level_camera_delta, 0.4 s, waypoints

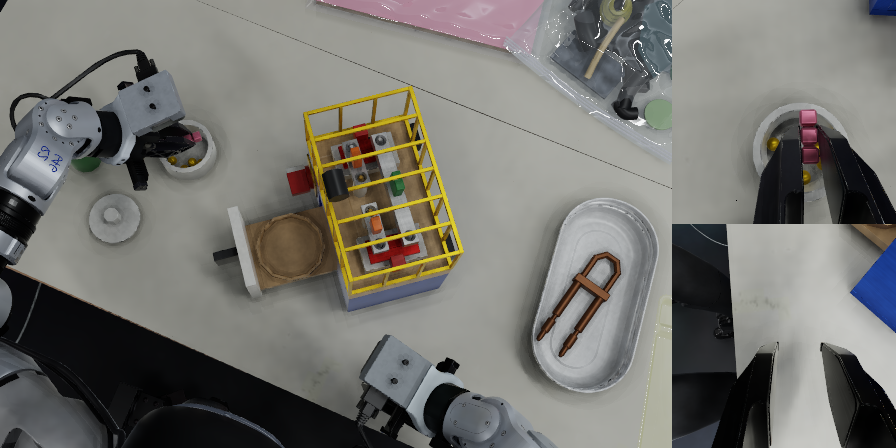R 43 878 65, -57 74 34, 52 0 86, 24. L -173 879 333, 63 74 23, 36 -1 -93, 9. Camera 940, 0 97 26, 100 0 0

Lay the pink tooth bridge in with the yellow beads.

R500500500500500500501 L500497505501500500491
